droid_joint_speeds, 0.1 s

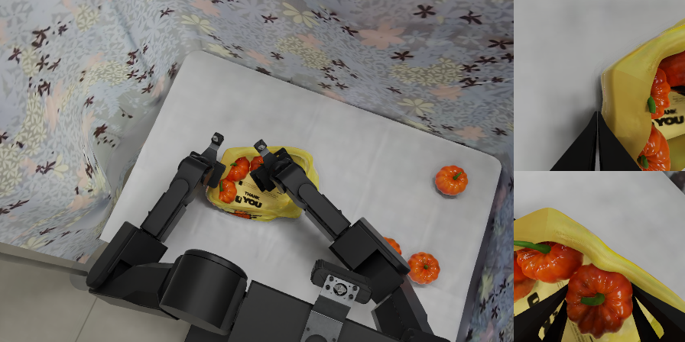R joints -32 -9 66 -66 -25 -2 52, 390 227 40, 29 52 -81, 87 -49 1, 76. L joints -11 -38 -2 105 37 5 -68, 325 362 49, 38 -4 -93, -11 -99 0, 1. Camera 11 110 1297, 27 10 -96, 36 -93 1

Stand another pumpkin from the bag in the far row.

[0.03, 0.08, -0.03, -0.29, 0.01, -0.10, 0.22, 0.35, 0.00, 0.00, 0.00, 0.00, 0.00, 0.00, 0.00, 1.00]
